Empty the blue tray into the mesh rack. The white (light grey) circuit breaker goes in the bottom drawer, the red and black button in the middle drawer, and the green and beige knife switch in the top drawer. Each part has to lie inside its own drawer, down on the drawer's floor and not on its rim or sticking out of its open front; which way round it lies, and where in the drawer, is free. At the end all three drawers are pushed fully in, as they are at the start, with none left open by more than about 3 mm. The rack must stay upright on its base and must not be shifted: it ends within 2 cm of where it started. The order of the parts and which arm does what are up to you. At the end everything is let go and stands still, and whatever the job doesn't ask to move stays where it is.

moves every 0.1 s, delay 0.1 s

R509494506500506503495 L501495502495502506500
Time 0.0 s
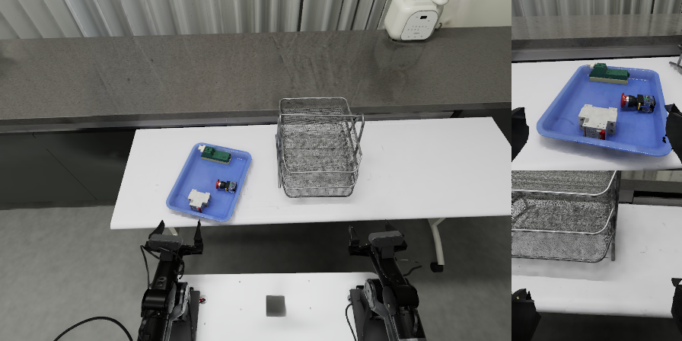C556 R578703336493530595600496508100 L440695337506518598600504493100

R517487511501512507495 L502490505490504512500
R522480518503516511491 L503484508486506516494
R523473522505516512493 L504476511487507517494
R520471527506514515489 L505476514487509517493
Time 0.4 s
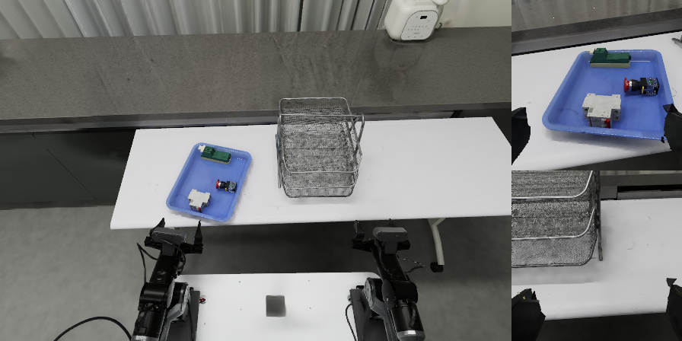C556 R583702339502531595600503496091 L440695339506531595598516488096

R517472530506512517492 L505479515487510517500
R511477531505509519490 L507481518487510517495
R507484522505506513493 L504485513491509510500
R504487522504503514500 L505486514491510509500
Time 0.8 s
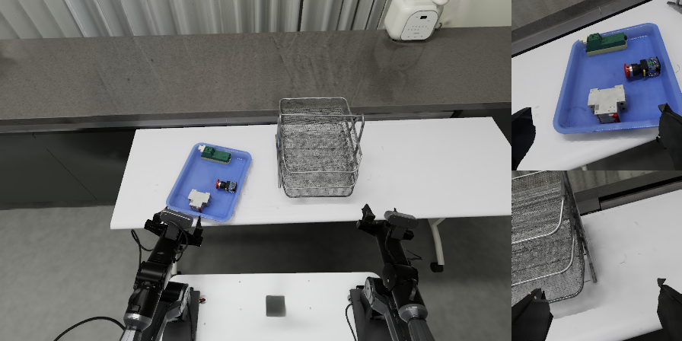C556 R587696347509530595596521484077 L442691343507547588591532476089

R499492523502502515494 L506486517490512509500
R499492518502499512494 L507487514493510506500
R497493519502497513500 L510486517492511506500
R496497519501495515495 L511488520490512506492
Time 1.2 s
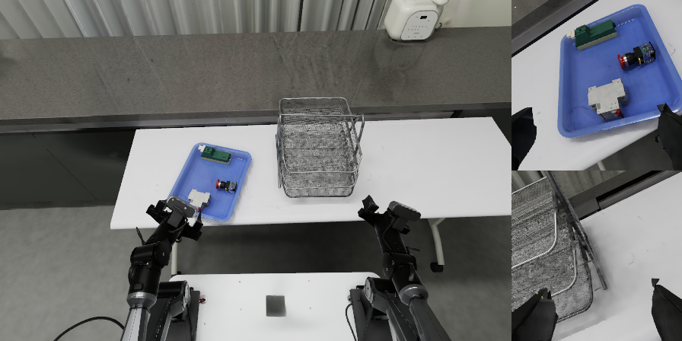C556 R588696353509531595591535480070 L442689346509557582584539463089

R492500521500494518495 L512489524488514509492
R487503520498493520494 L513492526488517510493
R488504518497494520500 L514493527488517509500
R492506515496496520494 L514496527488519508495
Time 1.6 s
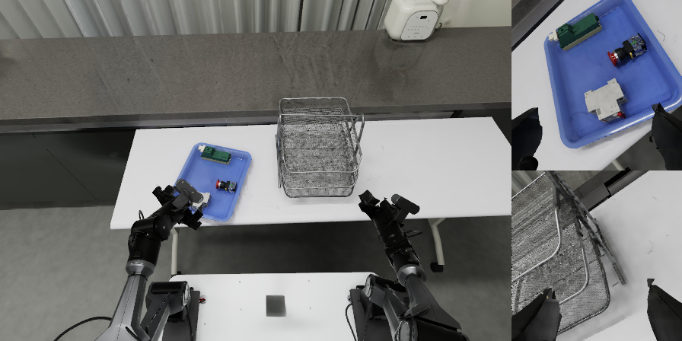C556 R586699359498535594583553482063 L445688355513569571571543445079

R493506513496497519500 L516498527488519507500
R492507510495497518495 L517501527488520506494
R493507509495498518500 L518502527488520504500
R494508508494498518495 L519503526489521503494
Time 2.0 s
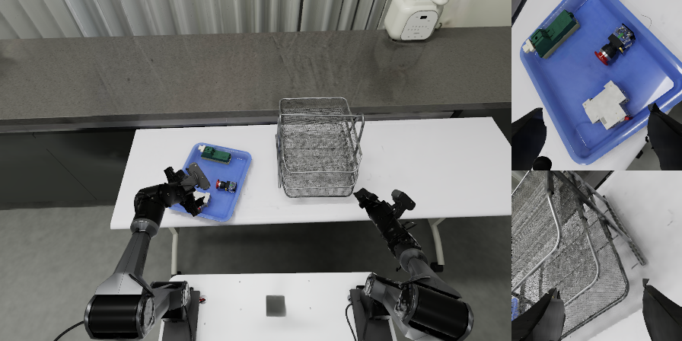C556 R582703363486539591570569481057 L448692365517581556552541425073

R495507507494498518500 L520505525489522501500
R495507505494499518495 L521507523489523500495
R494506504494499518500 L522508522490523499500
R495506503493499518500 L522510521490523498495
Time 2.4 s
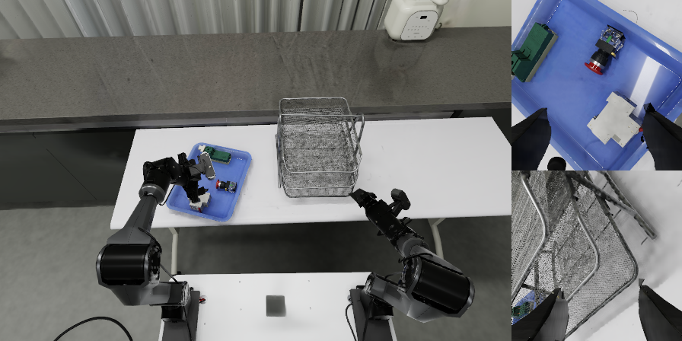C556 R579708364475543587556580477051 L451697374522588542533534412067

R495506503493499518500 L523510519490523497500
R496505501494500516495 L523509516491523495494
R497503500495500513495 L523506511492521494500
R499501501496501511500 L521501506494518494500
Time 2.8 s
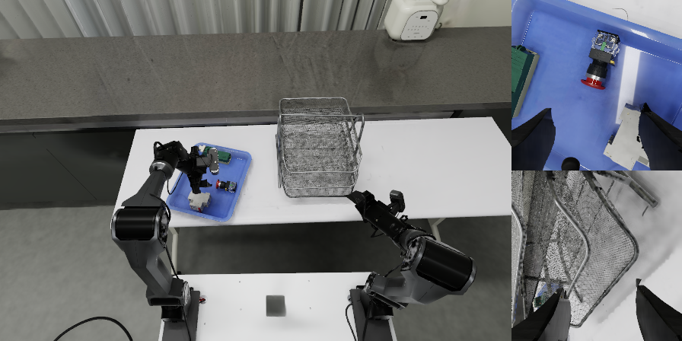C556 R576712364463544582538587470047 L454706384527593526509525404061

R501499502498501506500 L518492499496511494500
R501498502499501505500 L518488496496509494500
R502498501499501504500 L518487495496509493500
R502498501499501504500 L519487495496509493500
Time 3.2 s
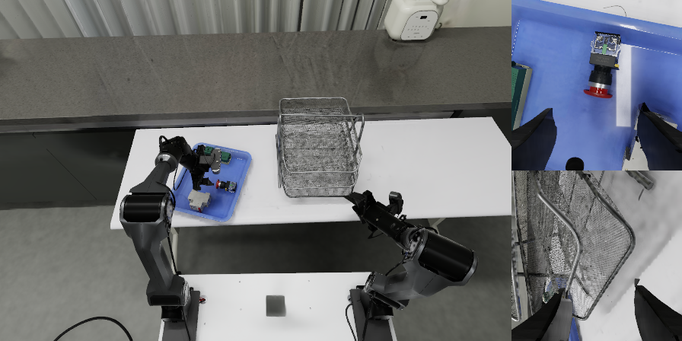C556 R575713364458544579528589465045 L456713389530594518495520402059

R502497502500501503500 L518486494496508493500
R502497502500501503500 L518484493497508493500
R503497502500502503500 L518483492497507493500
R503497502500502503500 L518482492497507493500
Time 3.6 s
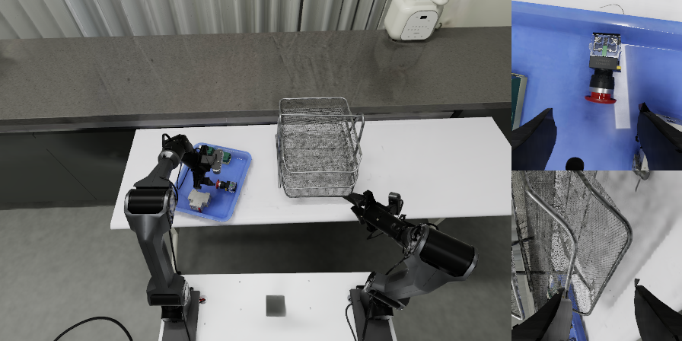C556 R574714364455544577523590462045 L457717391532594513488518402059

R503497502 L518481492497507493500
R503496502 L517479491497506493500
R503496502 L517476489497504493500
R504496502 L516474488498503493500
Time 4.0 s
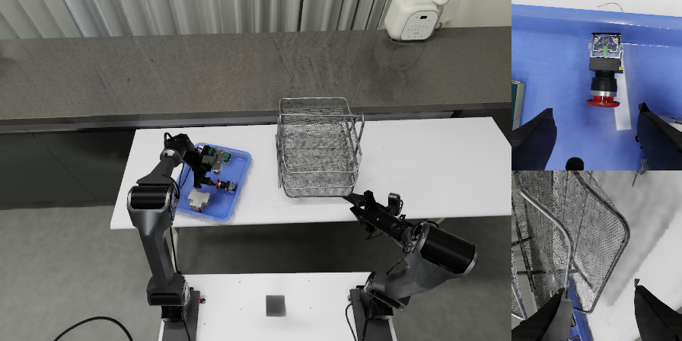C556 R573715363453544577520590461045 L457719392532594511484517403059

R504496502 L516474488498502493500
R504495502 L516474488498502493500
R504495502 L516474488498502493500
R504495502 L513476488498502494500
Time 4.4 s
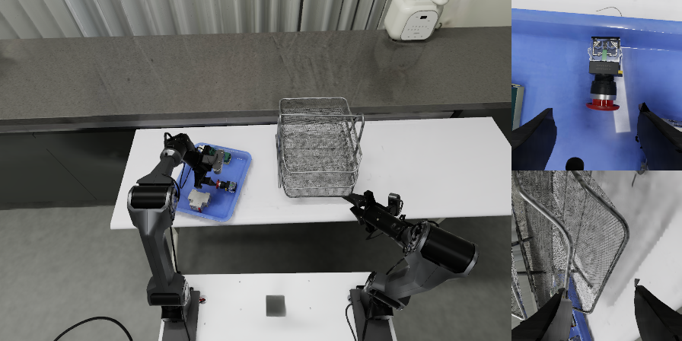C556 R574715363453544577520590460045 L458719392534594510484516403059

R503496502 L509482490498502496500
R502497501 L505491492498502498500
R501498501 L503497495
L501500498
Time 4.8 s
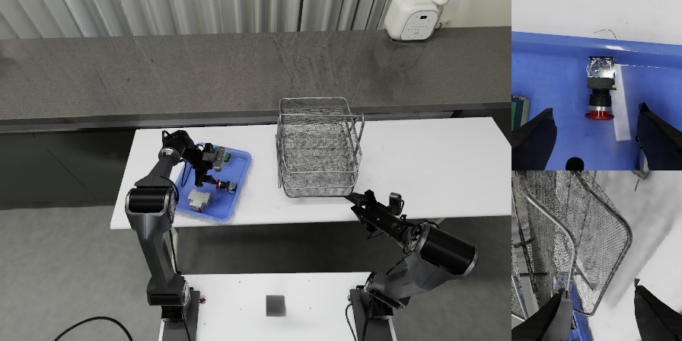C556 R574714364455543578521590462045 L461713389538592509483516403059

hold
hold
hold
R492499505498505500500 L506514501500500500493
R484497510497510500500 L513527502500501500493
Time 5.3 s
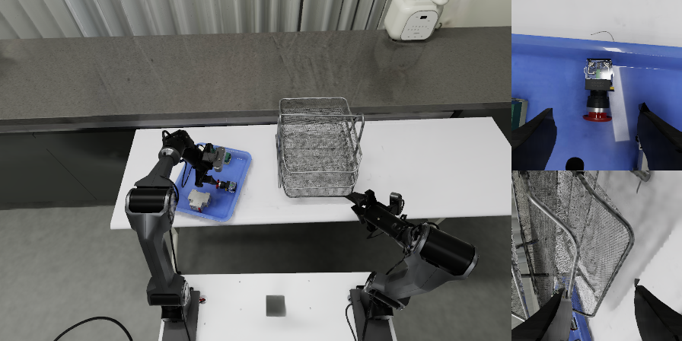C556 R574713364455543578521590462045 L461712389538592508482516403057

R484497511496512500500 L515532503
R487502515496512500500 L515538502
R490505517496509500500 L512537502
R491506519497507499500 L510534501
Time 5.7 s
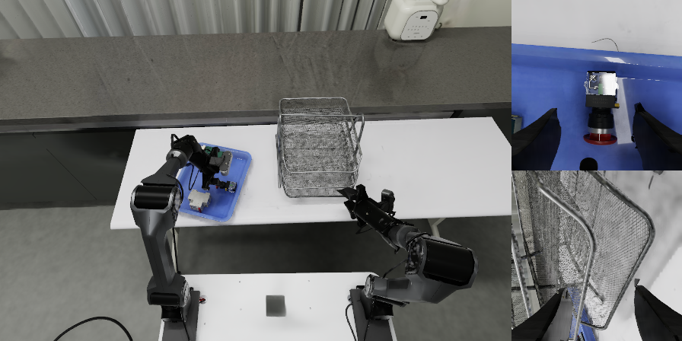C556 R569712368464545582517589459045 L466720390539592508482516403052

R494504514498504499500 L506524500
R496504513 L504521500
R496504513 L504519500
R495504513 L504520499
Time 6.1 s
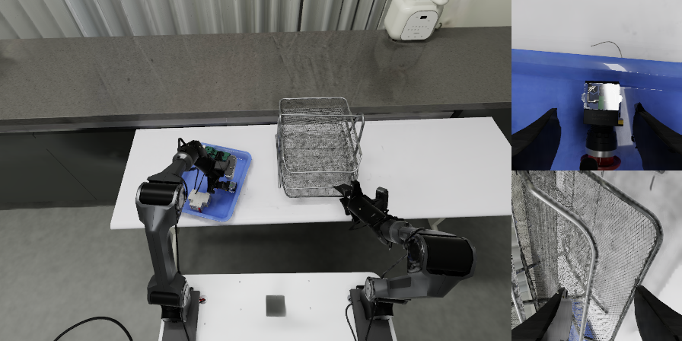C556 R567714372469546583514589456045 L469726391539592508482517403052

R495503512 L503519498
R496501509 L502516498
R495500509 L501514498
R495500510 L501514498
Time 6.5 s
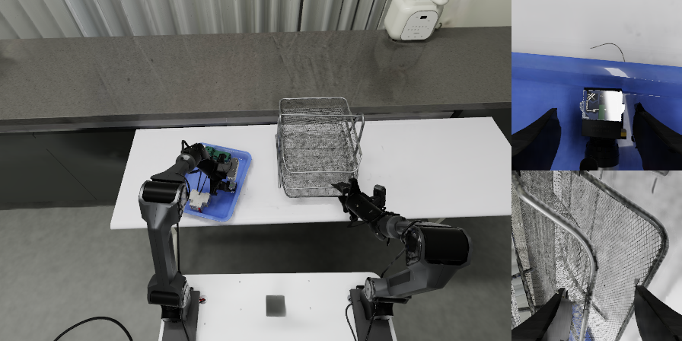C556 R567716375469548582514588455045 L471730391539592508482517403052

R494501511 L501515498
R494500510 L501514498
R495498508 L500512497
R496497506502498499500 L499509497
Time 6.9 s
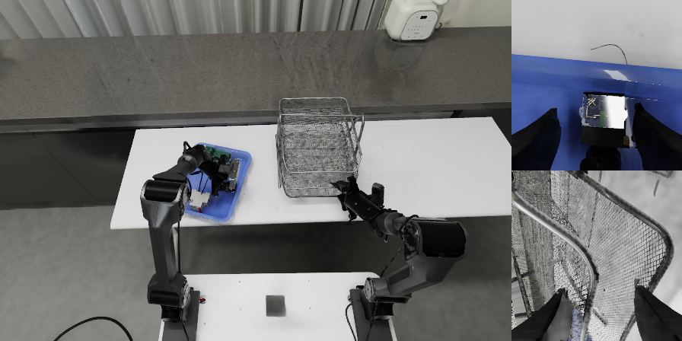C556 R566717377470548582514588454045 L471732391539592508482517403052

R496496504502497499500 L499508497
R496496503502497499500 L498508497
R496496503502498500500 L498508497
R496496503502498500500 L499506497
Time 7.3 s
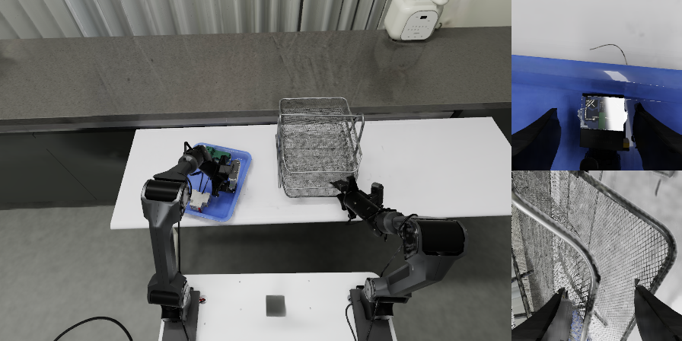C556 R566717378470548582515588454045 L472733391539592508482516403052

R496497502 L499504498
R497497502 L499502499
R498498501
hold
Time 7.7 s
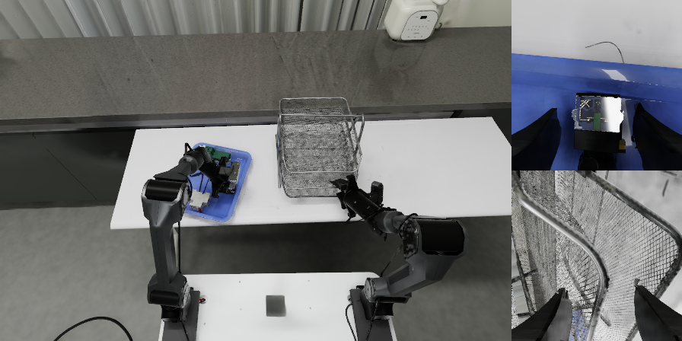C556 R566716379469547583515588455045 L471734391539592508482516403052

hold
hold
hold
R500500499500500500460 L500500500500500500460
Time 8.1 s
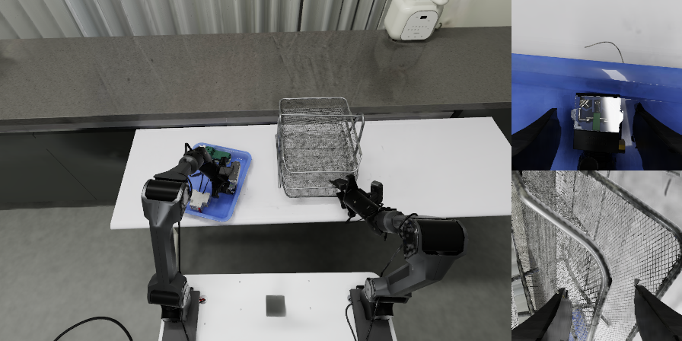C556 R566716379469547583515588456045 L471734390539592508482516403052

R500500500500500500460 L500500500500500500460
R500500500500500500470 L500500500500500500463
R500500500500500500488 L500500500500500500465
R500500500500500500488 L500500500500500500465
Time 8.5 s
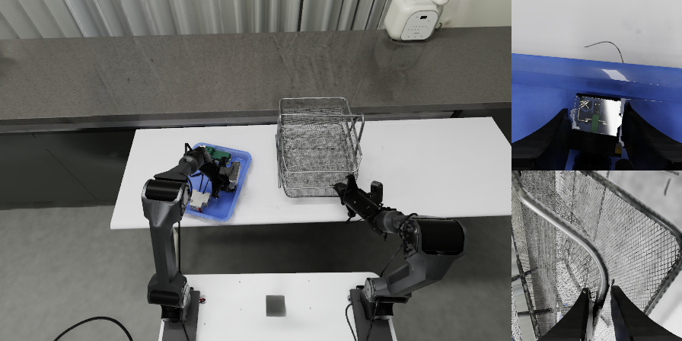C556 R566716379469547583515588455013 L471734390539592508482516403036

R500500500500500500488 L500500500500500500465
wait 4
R500500494 L500485500
R500501488 L501470500
R500501483 L501456500
R500501485 L501460502
R500502485 L510461498
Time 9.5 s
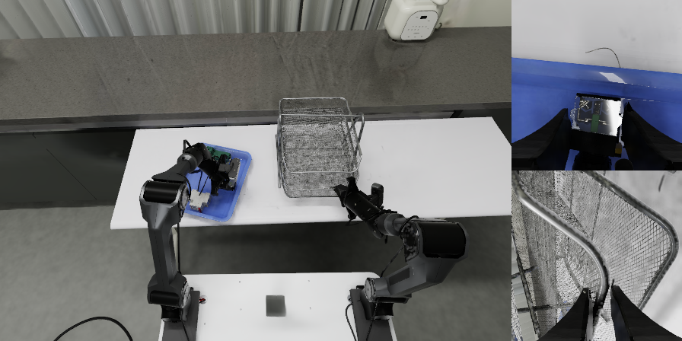C556 R565716377469547583515588456013 L471730390538592506482514403036

R500502484 L518463493
R500502482 L525459490
R501502486 L519467494
R501502488 L522472493
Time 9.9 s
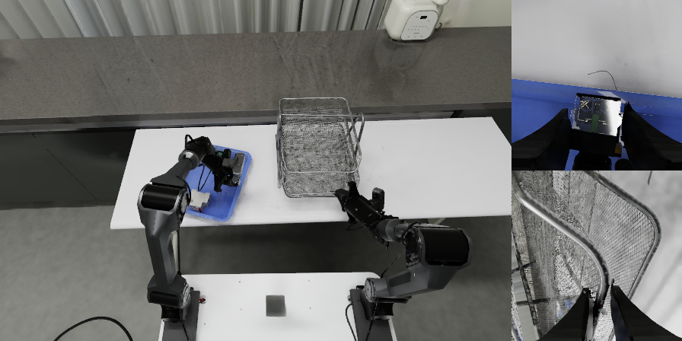C556 R565716372469547583514588456013 L477718387538592506481514403036

R500502488 L527474491
R500503486 L533472488
R500503488 L526475491
R500503488 L526475491
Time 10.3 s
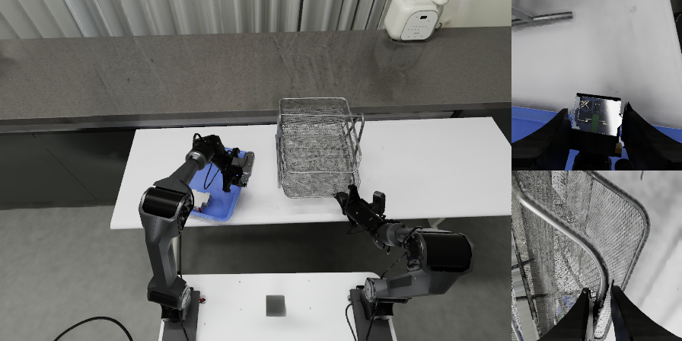C556 R565716370469546583514589456012 L485712383538592505481514403036

R500503488 L529474491
R500503487 L534471489
R500503490 L527475492
R500503490 L527475493
